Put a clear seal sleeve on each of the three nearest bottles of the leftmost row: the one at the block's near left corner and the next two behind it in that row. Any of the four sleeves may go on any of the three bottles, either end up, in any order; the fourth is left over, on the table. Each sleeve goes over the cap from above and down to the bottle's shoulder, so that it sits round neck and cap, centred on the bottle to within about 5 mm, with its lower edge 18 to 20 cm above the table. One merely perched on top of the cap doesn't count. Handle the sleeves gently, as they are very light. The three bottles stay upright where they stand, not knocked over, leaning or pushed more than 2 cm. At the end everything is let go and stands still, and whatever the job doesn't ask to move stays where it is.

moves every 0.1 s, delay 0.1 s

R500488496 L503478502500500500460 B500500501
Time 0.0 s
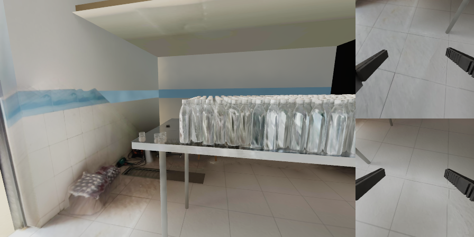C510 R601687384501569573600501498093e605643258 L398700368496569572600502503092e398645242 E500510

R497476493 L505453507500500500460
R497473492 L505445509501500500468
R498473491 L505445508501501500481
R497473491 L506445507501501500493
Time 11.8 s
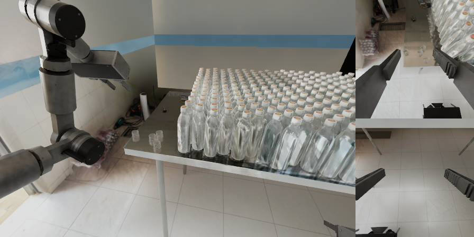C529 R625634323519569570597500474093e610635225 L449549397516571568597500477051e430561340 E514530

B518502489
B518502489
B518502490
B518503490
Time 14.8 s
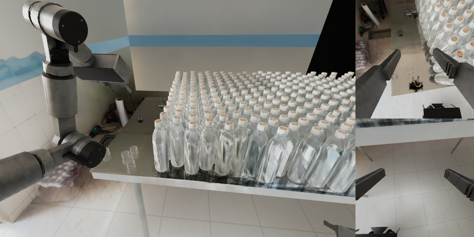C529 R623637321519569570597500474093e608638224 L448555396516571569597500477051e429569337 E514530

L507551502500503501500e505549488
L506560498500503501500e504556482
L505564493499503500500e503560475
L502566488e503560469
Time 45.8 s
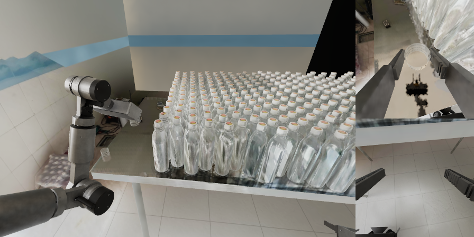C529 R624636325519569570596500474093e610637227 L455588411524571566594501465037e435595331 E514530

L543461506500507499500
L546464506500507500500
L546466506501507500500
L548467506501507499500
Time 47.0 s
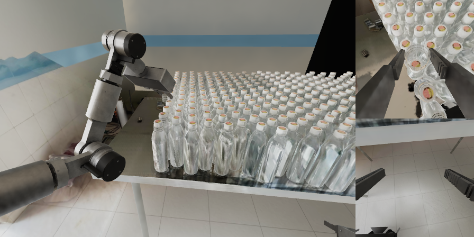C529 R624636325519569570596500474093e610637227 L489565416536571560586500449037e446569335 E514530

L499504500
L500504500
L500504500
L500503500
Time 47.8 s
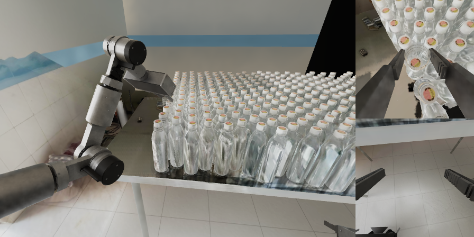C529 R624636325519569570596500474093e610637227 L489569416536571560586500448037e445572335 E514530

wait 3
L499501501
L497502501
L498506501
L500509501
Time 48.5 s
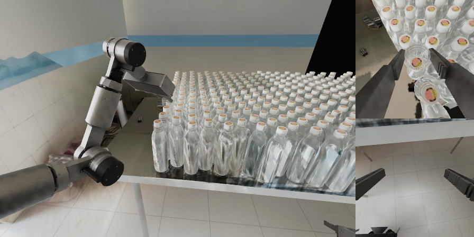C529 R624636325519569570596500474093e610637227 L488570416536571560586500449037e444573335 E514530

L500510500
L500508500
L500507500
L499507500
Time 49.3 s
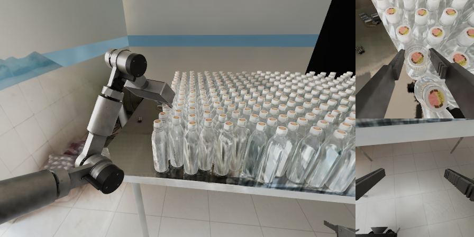C529 R624636325519569570596500474093e610637227 L488576416536571560586500449037e444578334 E514530

L500504500
L500503500
L500503500
L500503500
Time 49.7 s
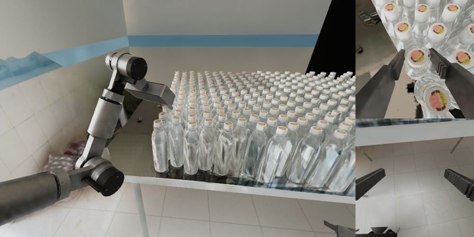C529 R624636325519569570596500474093e610637227 L488578416536571560586500449037e444580334 E514530

L500504500
L500504500
L500503500
L500503500
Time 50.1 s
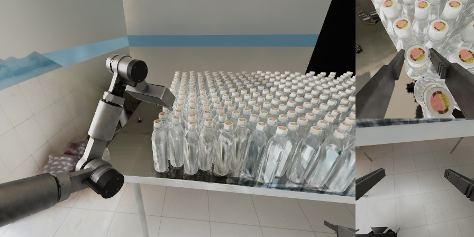C529 R624636325519569570596500474093e610637227 L488579416536571560586500449037e444581333 E514530

L500504500
L500504500
hold
hold
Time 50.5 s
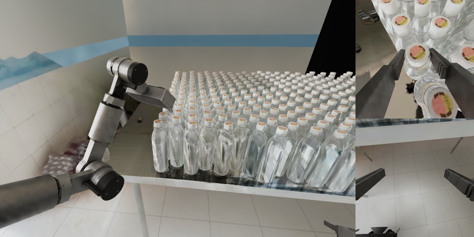C529 R624636325519569570596500474093e610637227 L488581416536571560586500449037e444582333 E514530

hold
hold
L500499500500500500514
L500499500500500500514
L500481500500500500507
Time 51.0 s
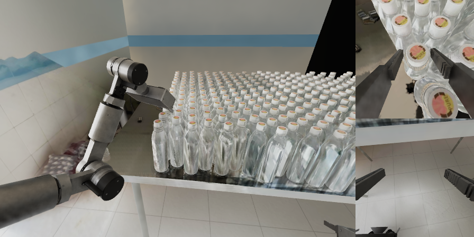C529 R624636325519569570596500474093e610637227 L488581416536571560586500449046e444581333 E514530

L500462500
L483460495
L466469490
L460473490
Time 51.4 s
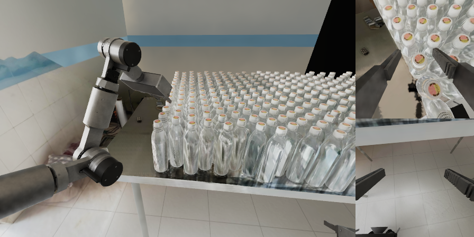C529 R624636325519569570596500474093e610637227 L483568415536571560586500448050e443573336 E514530

L461473489499500500500
L477484494
L494495499
hold
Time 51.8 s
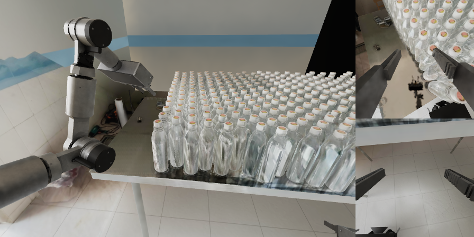C529 R624636325519569570596500474093e610637227 L471559412536571560586499449050e438568339 E514530

hold
hold
hold
hold
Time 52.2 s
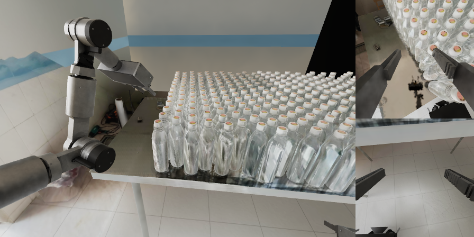C529 R624636325519569570596500474093e610637227 L471560412536571560586499449050e438568339 E514530

hold
hold
hold
hold
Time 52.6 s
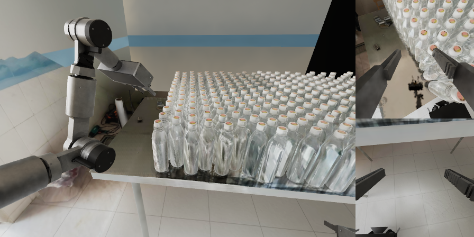C529 R624636325519569570596500474093e610637227 L471560412536571560586499449050e438568339 E514530

hold
hold
hold
hold
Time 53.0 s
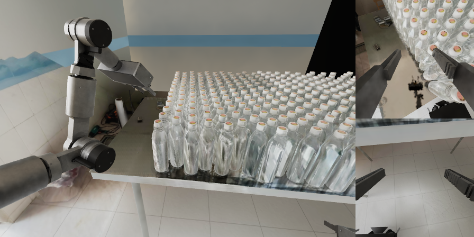C529 R624636325519569570596500474093e610637227 L471560412536571560586499449050e438568339 E514530

done
